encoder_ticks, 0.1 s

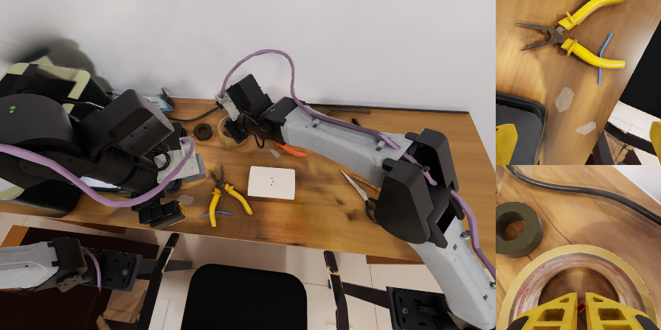R joints 51 148 127 -26 1 0, 418 107 50, 44 52 -73, 77 -64 1, 6. L joints -49 79 67 -65 4 16, 174 182 152, 10 -23 -97, -91 -42 1, 94. Camera 54 -3 552, 42 9 -90, 11 -99 -5
2624,3728,3489,1756,2055,2047,6,1495,2948,2814,1314,2098,2225,94

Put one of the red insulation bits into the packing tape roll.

2628,3732,3492,1776,2051,2048,0,1495,2948,2814,1314,2098,2225,94
